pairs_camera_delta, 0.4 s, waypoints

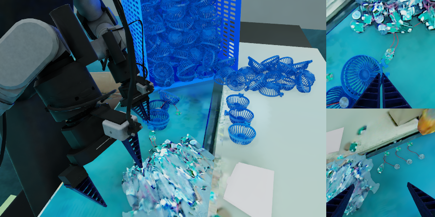R -76 139 515, 47 84 26, -55 51 -65, 103. L -54 39 943, 42 89 19, -77 46 -44, 6. Camera 599, 0 -83 -55

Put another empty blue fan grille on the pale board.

R: position x=+0 y=+0 z=-1 rotation rx=+0.0 ry=+0.0 rz=+0.0 | L: position x=+0 y=-21 z=-14 rotation rx=-0.1 ry=-0.2 rz=-0.2 grip=-6
